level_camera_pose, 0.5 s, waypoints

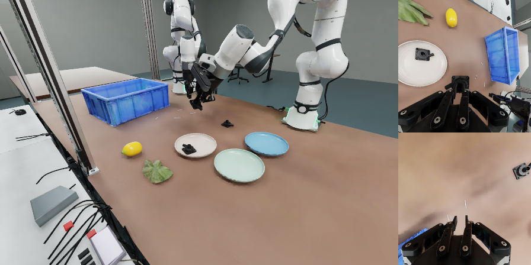R -68 356 1128, 0 100 2, 33 2 -94, 27. L -5 273 797, -44 81 39, -47 -58 66, 18. Camera 479, 0 49 87, 100 0 0
R483589532500600502533502406027 L499568449456581539453442566018

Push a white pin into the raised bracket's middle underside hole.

R487606530500600500542500409027 L501564455442564551462424552000
